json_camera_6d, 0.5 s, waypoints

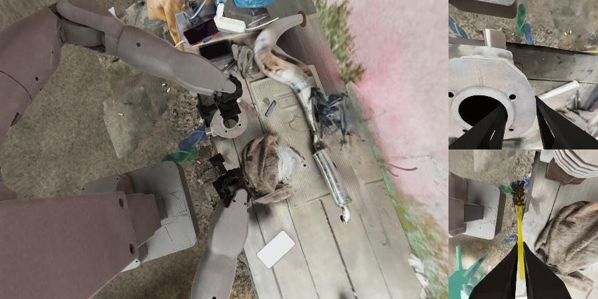R 7 109 837, -16 -3 99, 86 -50 12, 9. L 8 -154 902, -4 13 99, -39 -92 10, 45. Camera 965, 0 -15 -99
{"right": {"position": [0.007, 0.109, 0.837], "rotation": [-0.489, -0.866, -0.100, 0.858, -0.499, 0.124], "gripper": 0.009}, "left": {"position": [0.008, -0.154, 0.902], "rotation": [-0.921, 0.381, -0.081, -0.388, -0.916, 0.103], "gripper": 0.045}}

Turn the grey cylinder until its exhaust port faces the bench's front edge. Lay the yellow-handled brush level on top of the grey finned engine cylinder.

{"right": {"position": [0.028, 0.094, 0.807], "rotation": [-0.557, -0.824, -0.103, 0.819, -0.565, 0.094], "gripper": 0.000}, "left": {"position": [0.018, -0.149, 0.904], "rotation": [-0.931, 0.359, -0.061, -0.364, -0.923, 0.124], "gripper": 0.000}}
